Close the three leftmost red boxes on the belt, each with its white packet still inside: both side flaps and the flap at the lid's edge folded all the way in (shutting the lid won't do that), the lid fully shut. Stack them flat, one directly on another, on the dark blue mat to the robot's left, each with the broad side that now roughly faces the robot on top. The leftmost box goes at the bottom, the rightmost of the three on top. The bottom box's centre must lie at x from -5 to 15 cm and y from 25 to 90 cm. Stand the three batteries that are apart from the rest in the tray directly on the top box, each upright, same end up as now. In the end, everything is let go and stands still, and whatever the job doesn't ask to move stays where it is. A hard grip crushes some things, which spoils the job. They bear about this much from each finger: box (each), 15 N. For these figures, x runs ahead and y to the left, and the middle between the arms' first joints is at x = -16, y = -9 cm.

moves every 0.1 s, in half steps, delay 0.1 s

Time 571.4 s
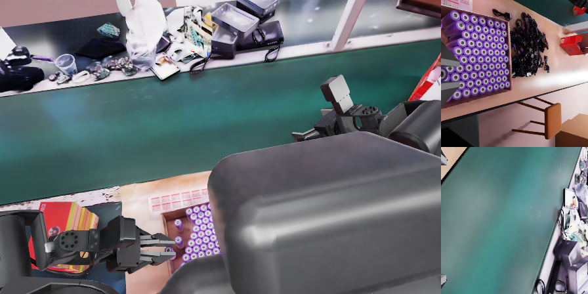C561 R552677369454571553576500565107e624634274 L470676287578561511514500401018e387575248

L427496523486498499500e503480505
L391486541486496501500e503470505
L368470555490494500500e506464503
L356450565496494499500e506462501
L354436563502494502500e506462499
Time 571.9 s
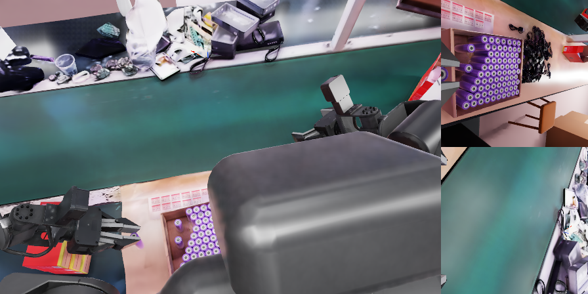C561 R552677369454571553576500565107e624634274 L447670295580560505515488402018e387570248

L366430555508496503500e507464495
L393436542509498504500e507472495
L433458524508498503500e505482497
L472482509e502490498
L492496501
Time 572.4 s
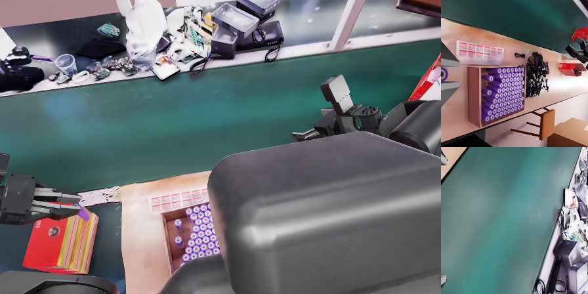C561 R552677369454571553576500565107e624634274 L422656305579560510518493402018e388564248

hold
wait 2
L491500504502502502500e499508496
L471506513506506503500e491536482
L447510525510506502500e484572465
L424514529510502502500e486596455
